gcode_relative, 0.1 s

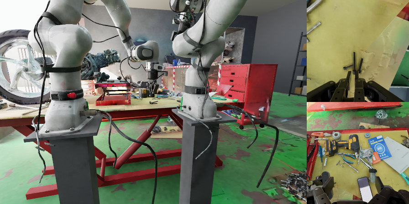R 349 -352 384, 46 1 -89, -1 -100 -2, 90. L 302 -138 54, 1 0 -100, -95 -30 -1, 12. Camera -685 87 233, 95 -22 -22, -23 -97 0

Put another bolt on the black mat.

T2 G91 G1 X-0.4 Y0.6 Z-0.3 A0.0 B0.0 C0.0 S12.7
